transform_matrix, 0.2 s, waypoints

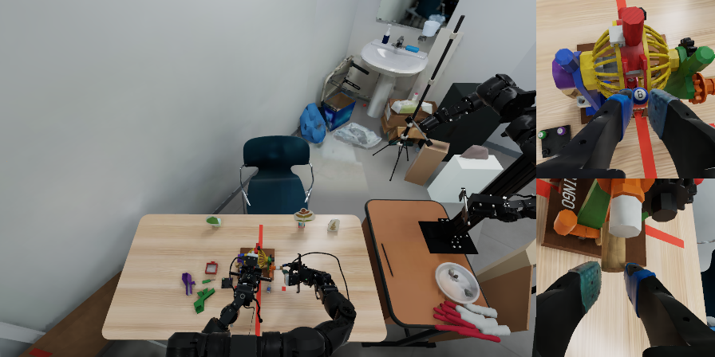R 350 -128 97, 45 74 -50, 76 -4 64, 15. L 329 -2 189, 74 -13 -66, -18 -98 -2, 11. Camera -68 -62 1273, 62 0 -78, -1 -100 -1
right matrix: -0.459 0.765 0.452 0.350 0.670 -0.036 0.742 -0.128 0.584 0.643 -0.496 0.097; gripper: 0.015
left matrix: 0.642 -0.182 0.745 0.329 -0.130 -0.983 -0.127 -0.002 0.755 -0.015 -0.655 0.189; gripper: 0.011

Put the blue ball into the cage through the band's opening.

right matrix: -0.460 0.765 0.451 0.350 0.668 -0.036 0.743 -0.128 0.584 0.643 -0.495 0.097; gripper: 0.000
left matrix: 0.642 -0.179 0.745 0.332 -0.126 -0.984 -0.128 -0.004 0.756 -0.011 -0.654 0.187; gripper: 0.000
